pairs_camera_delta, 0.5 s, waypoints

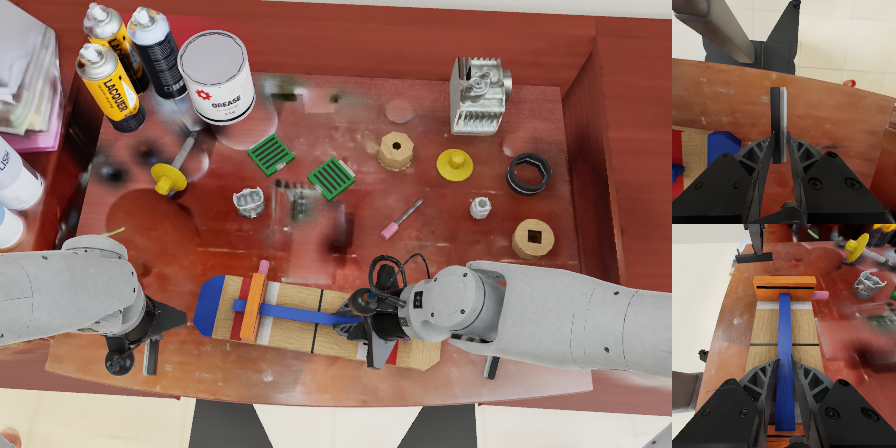R 0 147 942, -65 19 73, 15 -92 37, 18. L -282 171 940, 0 38 92, -100 2 -1, 17. Camera 972, 0 -38 -93

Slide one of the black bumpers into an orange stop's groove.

R: rotation rx=+0.3 ry=+0.2 rz=+0.2 grip=-18 | L: position x=+59 y=-113 z=+26 rotation rx=+1.0 ry=-0.3 rz=+6.3 grip=-17
